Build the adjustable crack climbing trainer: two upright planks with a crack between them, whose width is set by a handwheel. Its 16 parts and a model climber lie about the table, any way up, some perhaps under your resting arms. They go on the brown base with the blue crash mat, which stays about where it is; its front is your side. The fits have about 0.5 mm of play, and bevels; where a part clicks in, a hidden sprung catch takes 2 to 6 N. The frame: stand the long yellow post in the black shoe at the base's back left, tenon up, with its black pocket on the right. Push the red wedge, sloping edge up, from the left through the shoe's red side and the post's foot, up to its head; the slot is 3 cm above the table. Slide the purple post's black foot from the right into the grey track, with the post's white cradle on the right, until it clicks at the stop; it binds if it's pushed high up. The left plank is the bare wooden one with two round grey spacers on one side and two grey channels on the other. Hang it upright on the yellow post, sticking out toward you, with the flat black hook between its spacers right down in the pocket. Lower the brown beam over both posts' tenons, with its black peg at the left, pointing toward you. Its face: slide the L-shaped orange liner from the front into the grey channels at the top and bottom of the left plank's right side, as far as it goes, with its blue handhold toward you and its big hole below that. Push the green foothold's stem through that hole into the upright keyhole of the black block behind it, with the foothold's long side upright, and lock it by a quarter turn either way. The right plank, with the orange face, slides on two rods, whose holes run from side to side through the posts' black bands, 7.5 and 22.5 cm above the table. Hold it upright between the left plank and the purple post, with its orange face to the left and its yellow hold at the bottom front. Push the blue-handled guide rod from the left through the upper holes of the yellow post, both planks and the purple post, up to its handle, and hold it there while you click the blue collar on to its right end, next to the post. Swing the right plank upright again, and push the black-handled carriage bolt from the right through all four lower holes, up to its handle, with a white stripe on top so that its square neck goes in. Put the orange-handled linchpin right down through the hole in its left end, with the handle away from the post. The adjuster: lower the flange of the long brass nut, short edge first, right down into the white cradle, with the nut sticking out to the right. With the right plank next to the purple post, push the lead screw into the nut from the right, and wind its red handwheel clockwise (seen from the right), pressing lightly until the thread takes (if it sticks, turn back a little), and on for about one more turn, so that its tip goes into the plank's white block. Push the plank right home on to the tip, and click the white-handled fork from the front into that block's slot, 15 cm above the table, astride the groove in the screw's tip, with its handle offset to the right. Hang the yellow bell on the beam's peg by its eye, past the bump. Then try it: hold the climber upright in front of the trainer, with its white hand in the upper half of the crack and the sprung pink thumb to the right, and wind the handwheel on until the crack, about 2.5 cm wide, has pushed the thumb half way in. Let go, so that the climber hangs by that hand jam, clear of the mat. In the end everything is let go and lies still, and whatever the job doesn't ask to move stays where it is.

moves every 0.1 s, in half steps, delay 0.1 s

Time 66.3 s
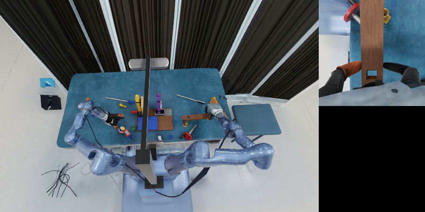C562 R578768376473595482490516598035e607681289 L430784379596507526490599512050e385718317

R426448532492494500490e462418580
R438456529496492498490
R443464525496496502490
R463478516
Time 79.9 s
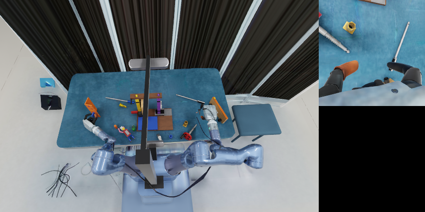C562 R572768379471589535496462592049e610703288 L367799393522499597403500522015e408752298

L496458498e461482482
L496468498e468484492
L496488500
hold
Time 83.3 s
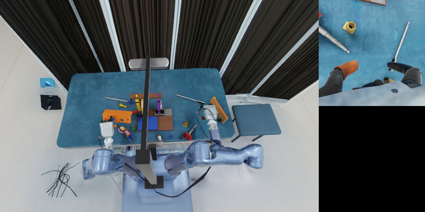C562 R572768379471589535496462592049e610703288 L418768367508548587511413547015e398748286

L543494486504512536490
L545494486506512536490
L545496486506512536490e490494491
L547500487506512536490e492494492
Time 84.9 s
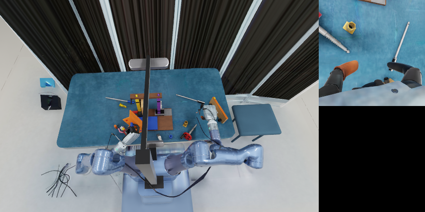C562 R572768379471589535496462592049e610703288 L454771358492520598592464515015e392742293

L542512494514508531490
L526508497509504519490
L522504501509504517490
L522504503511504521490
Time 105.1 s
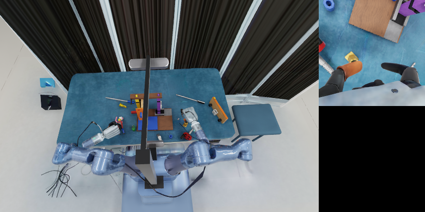C562 R538781376469592523461465585031e607719300 L416787365488565575598497519033e376714300

R437522487506474498500
R431522482508472500500
R441520483506474500500
R441516481508476500500
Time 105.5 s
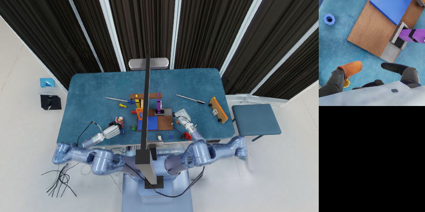C562 R526786373465591521446462575031e604724305 L416787365488565575598497519034e376714300

R435514480512476501500
R437514479510476501500
R437510481510478501500
R433508478512478501500
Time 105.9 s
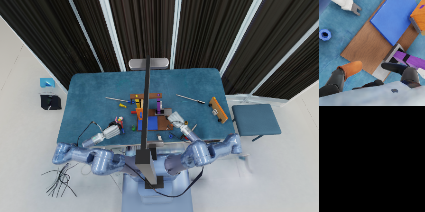C562 R514789369462590522435457563031e599729310 L416787365488565575598497519034e376714300

R427508476512476501500
R429508478510480497500
R429506478508482496500
R427506478506482496500
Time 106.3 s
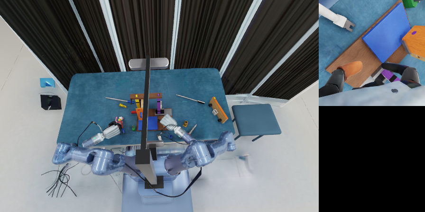C562 R499790365459588523427453549031e594734315 L416787365488565575598497519034e376714300

R457506488504488496500
R455504489502490494500
R441506489503490490500
R423502482500486492500
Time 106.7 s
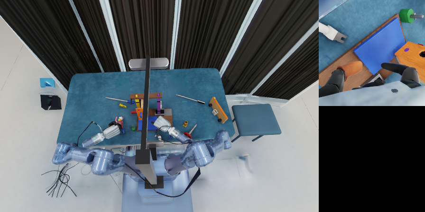C562 R488791362463590523420456541031e590737318 L416787365488565575598497519034e376715300

R455502489500492496500
R454502493498494492500
R440504495497492486500
R423500488493488488500
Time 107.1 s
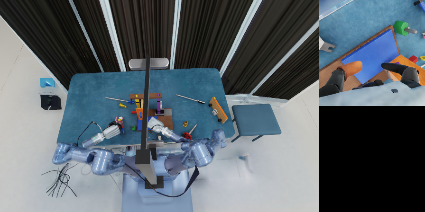C562 R477792361468592521415462536031e584741321 L416787365488565575598497519034e376715300

R452502491494494494500
R452504493492494492500
R440508499491494483500e445498551
R420502492485492483500e423480582
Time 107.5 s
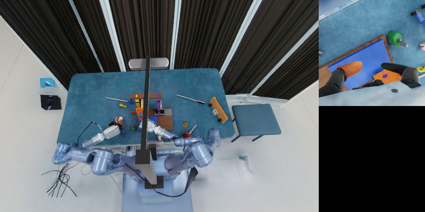C562 R467793361477596518410472532031e575742327 L416787365488565575598497519034e376715300

R428506494483492481500
R440508499485494483500
R454508505489496485500
R464506506493496488500
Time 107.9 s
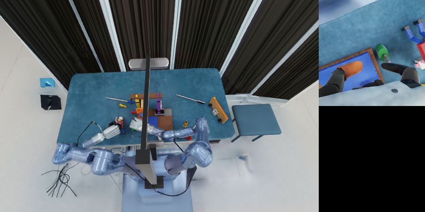C562 R454795360489599507405487530031e561736341 L416787365488565575598497519034e376715300

R480502505496498492500
R486504507496498494500e469470522
R485508511496498492500
R485508509496496492500
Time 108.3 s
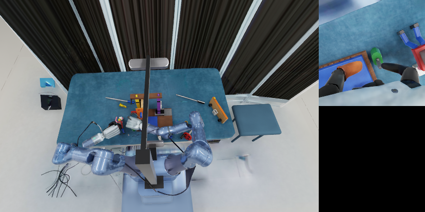C562 R450796361494600504404493529031e553730346 L416787365488565575598497519034e376715300

R488506503496496494500
R490504505496498494500
R488504505496498494500
R488504505496496494500
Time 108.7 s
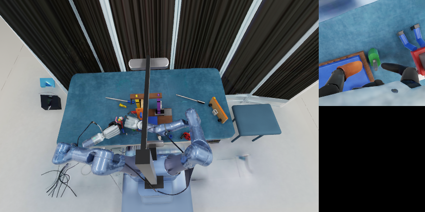C562 R448797362499600501404499527031e548726349 L416787365488565575598497519034e376715300

R490504505
R494502504
hold
hold
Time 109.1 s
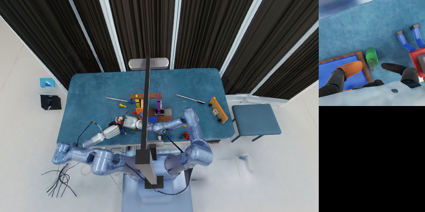C562 R447798363500600500403500525031e546724350 L416787365488565575598497519034e376715300

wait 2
R501512510496492502500
R505526520492486502500
R509532523494490500500
R503526510
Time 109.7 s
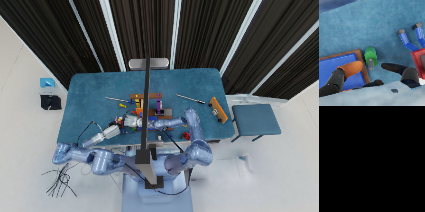C562 R447802366500600496402501520031e547726349 L416787365488565575598497519034e376715300

R502520504
R503516510
R502510506502500500470
R500504502502500500470
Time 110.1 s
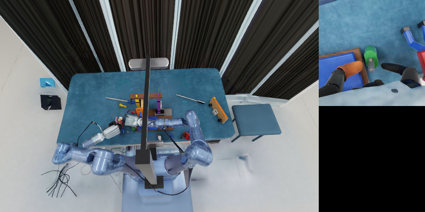C562 R448805367500600496402501519008e548729347 L416787365488565575598497519034e376715300

R500500500500500500494
hold
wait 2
R502492502
R502486502
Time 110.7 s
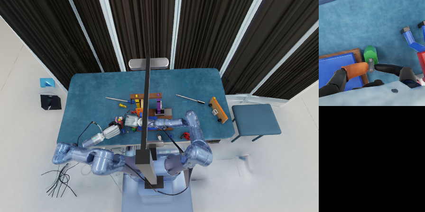C562 R448805367500600496402501519009e548728348 L416787365488565575598497519034e376715300

R500472500
R500462500
R500474502
R502492502
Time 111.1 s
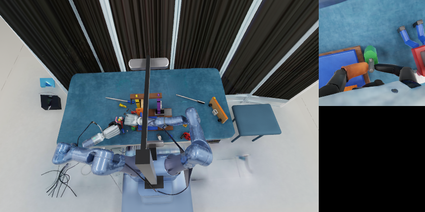C562 R447799367500600496402500519009e548724350 L416787365488565575598497519034e376715300

hold
hold
hold
R502482496
R502464492500498498496
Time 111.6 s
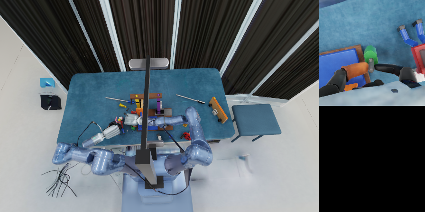C562 R448798367500600496402501519009e548720351 L416787365488565575598497519034e376715300

R511448483498498494496
R521442475496498492496
R521450479496498494496
R529454482492504496496 L521498489502502500507
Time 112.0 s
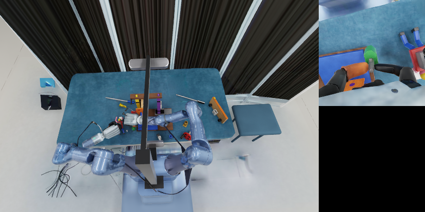C562 R451787362504600493402505517009e548706354 L416787365488565575598497519034e376714300

R537450478486508497496 L541496480506502500507
R539444476484508497496 L550496473506504500506
R527466489490506497496 L529498482504502500505
R531468490490506499496 L533498478510504501505
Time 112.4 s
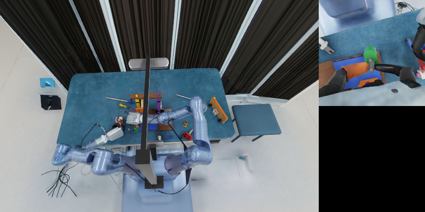C562 R457778358505599484403508521009e553693354 L424786361489562578599496517037e376715298

R543460482482510501496 L550498469516506503505
R549450483480514503496 L566500458516508501500
R547456489480516505496 L564500457520508501500
R545462490478514507496 L562500457522510501500
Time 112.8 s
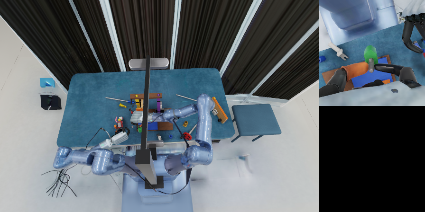C562 R466769354501596470405510529009e561685351 L435785355492549587599497511037e377720295

R540468494480512507496 L556500461520508501500
R538474496477512509496 L556500461522508501500
R538480496473512511496 L560500459524510501500
R530486500479510509496 L550500467518510501500
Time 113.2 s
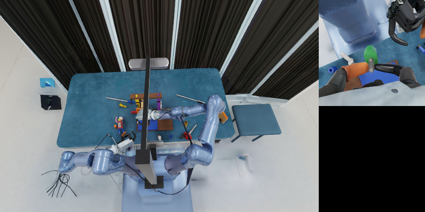C562 R474764353492589455407510535009e572683347 L447785347497533594600498504037e380727291

R526492503477508511496 L550498469520510501500
R526494503471506512496 L556498463528510502500
R522498507479506509496 L546500470520508501500
R516504503475504509496 L546500472520508501500
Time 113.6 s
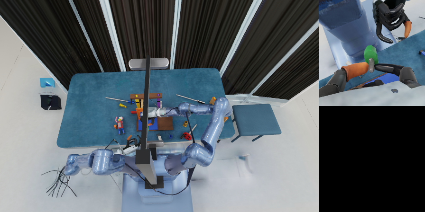C562 R479763354484580442408510539009e578685344 L457784341503518598600499497037e385734290

R516510503467502512496 L554496471528512504500
R514510505478502507496 L541498476518510501500
R508514500476500507496 L541496484520508501500
R504518502467498510496 L551494481530510504500
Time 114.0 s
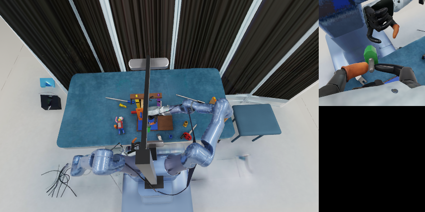C562 R482764355479567429408511538009e579689345 L465784337509502600600502491037e390740291

R506530508464496508496 L563492487532514502500e538530536
R500526500466494508496e471560520 L554490497528512502500e534524546
R498518496478494507496e481548511 L538492502518508501500
R500518496484494505496 L526494509512506501500
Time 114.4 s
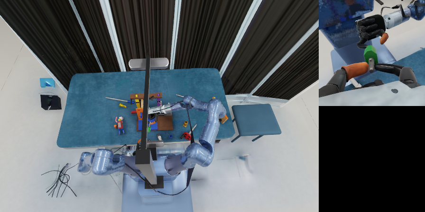C562 R483769358477549416407514534009e574698349 L475782335516483597599506484037e396745296

R498516498482494503496 L517494519508504502500
R498516498484494503496 L515492521508504502500
R496510496486496503496 L511494517506502500500
R498510498488496501496 L507496514506502500500
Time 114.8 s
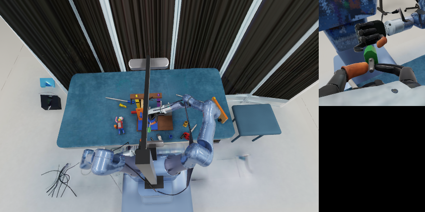C562 R482772358478538410406516530009e569704350 L478781339519478596598508482037e397745300

R498506498492496502496 L506496508e505498518
R500508496488496501496 L504498504
R502512496482496503496
R502516496478496503496
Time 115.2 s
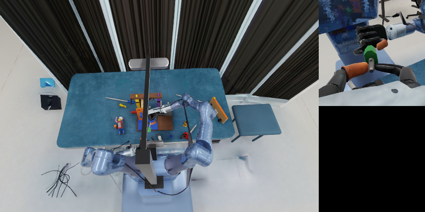C562 R483774359479530407405518527009e564710351 L479780340520476595598508482037e398745302

R500512492480494503496
R498504492490496501496
R498500492
hold
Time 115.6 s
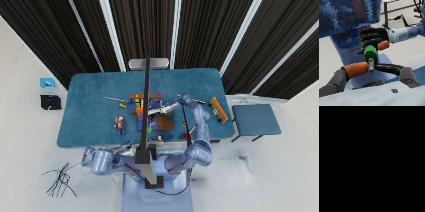C562 R483775358481521404405519523009e558716351 L479780340520476595598508482037e399745302

hold
hold
L501496512498500494500
L503492522497500488500
L503490524497500488500
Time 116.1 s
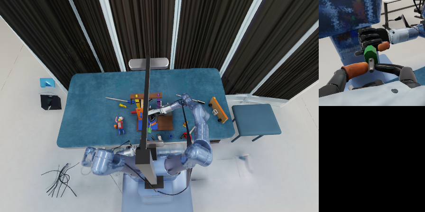C562 R483775358481521404405519524009e558716351 L479779342519477595598504481037e400746303

L503492520498500494500
L503494518
L501496516
L501498512
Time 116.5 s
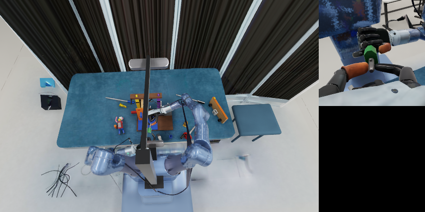C562 R483775358481521404405519524009e558716351 L480778345518477596598501481037e402747305

L499500514
L501498516
L499498512
L500500506500500500460
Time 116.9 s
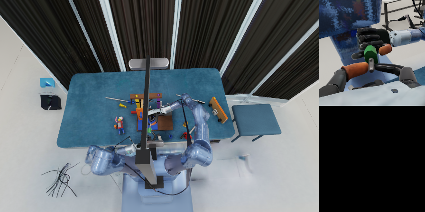C562 R483775358481521404405519524009e559716351 L481777348518477596598501481037e403747306

L498502502500500500460
L498500502500500500482
L498500502500500500482
L498500502500500500482
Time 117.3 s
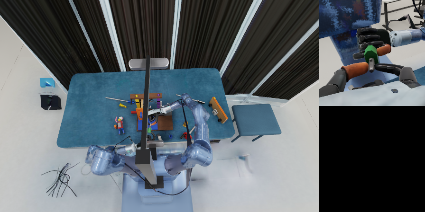C562 R483775358480521404405519524009e559716351 L480777348519477595598501481023e403747306

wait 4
R500500500500500500526
R500500500500500500526
R500500500500500500516
R500500500500500500505
hold
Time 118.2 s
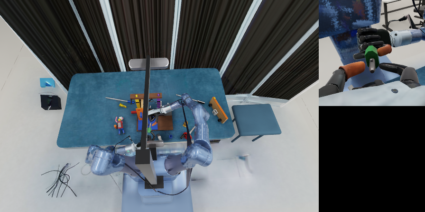C562 R483775358480521404405519524023e559715351 L480777348518477596598501481023e403747306

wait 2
R500486500
R500474500
R498460504
R498448504
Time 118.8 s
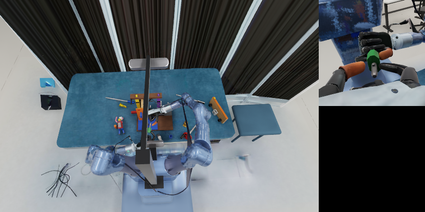C562 R483771358481521404405520523023e561712352 L480777348518477596598501481023e403747306

R498466504
R498490506
hold
hold
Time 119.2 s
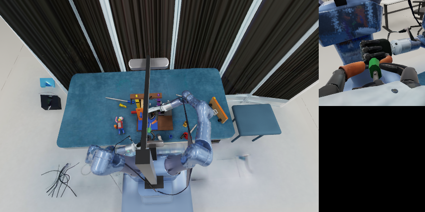C562 R483766358480521404405519524024e564708352 L480777348518477596598501481023e403747306

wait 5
R530502504502502500500 L492508508498498502490
R560504507506504498500 L481514515496496502490
R552504509 L481512513
R552502507506506496500 L477514515494492500490
R564504505510510497500 L469520518488486499490
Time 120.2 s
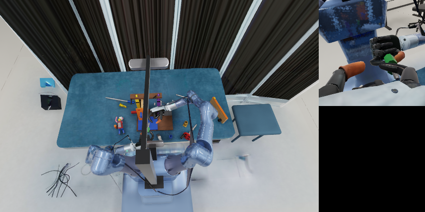C562 R492767359479525406405519526024e570705350 L477780350516480597599501484023e403747305

R571506512510512495500 L465524520486484499490
R569506512512514495500 L465524522486484501490
R572504510514516495500 L463524524484484501490
R569504512514518495500 L465524524484484501490
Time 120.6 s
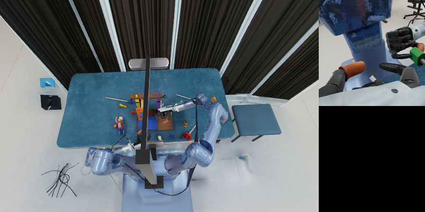C562 R507768361471534411409519537024e581700344 L470785354506491599600500494023e401747302

R567502512516518493500 L470518528486484501490
R569502512516520493500 L474516533486486501490
R563504511514518493500e551484451 L478512531490488499490
R563504511514518493500e547486446 L486508529494492500490
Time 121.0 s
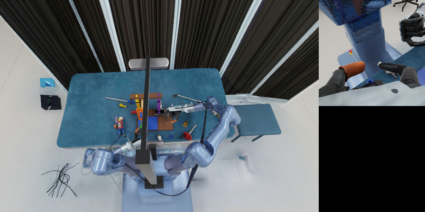C562 R520769363462545419415519550024e592695335 L464788360496500600600500504023e399746301

R570504510518518493500 L492506528496494500490
R562504509514516495500 L497502524
R558502507514516495500 L499502512
R564502507518518493500 L502502504
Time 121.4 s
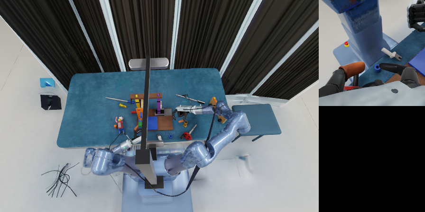C562 R531770364456556430422515560024e600692325 L463788364494502600600500506023e400746301

R562504509514518493500
R562504509512518495500
R566502508514516495500
R570504508514518495500
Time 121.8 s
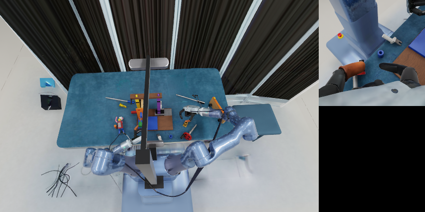C562 R545771366452565442430511571024e605691315 L463789363494502600600500506023e400746302

R568502510514516495500
R568502510512514495500
R564502507510512497500
R540500504506508498500
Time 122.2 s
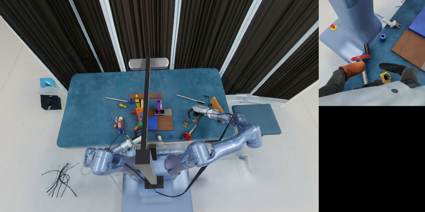C562 R558772368449572453438507578024e607691308 L463789364494502600600500506023e400746302

R528500502
R528500504504502500500
R532504504e505516488
R524502501502502500500
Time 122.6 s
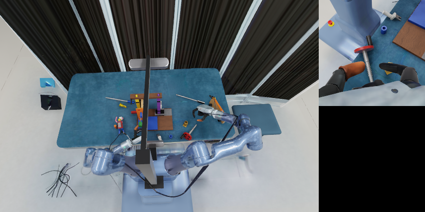C562 R564773369448573456440506580024e608693306 L463789364494502600600500506023e400746302

R518500501
R514500499
R514502501502500498500
R512502501
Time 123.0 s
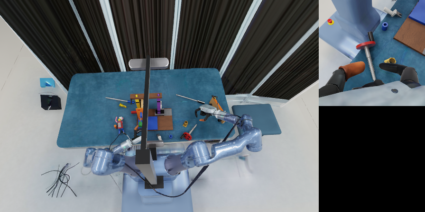C562 R568773370448574457441505581024e609694305 L463789364494502600600500506023e400746302

R512500499
R512500499502502500500
R506502498
hold
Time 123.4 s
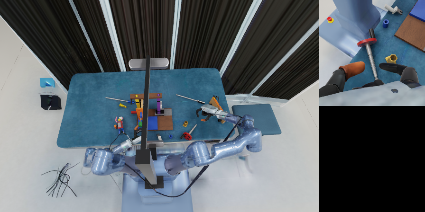C562 R570773369448575458442505581024e609695305 L463789364494502600600500506023e400746302

hold
hold
L500500504
L500502508502500502490
L501502510502498504490
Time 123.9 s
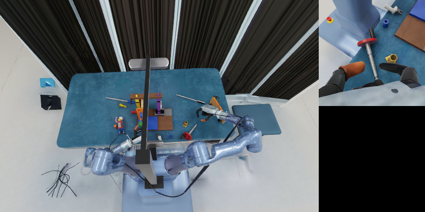C562 R570773370448575459442504581024e609695304 L463789365494502600600500506023e400746302

L501500510
L501500510
L499502510502498502490
L499500510
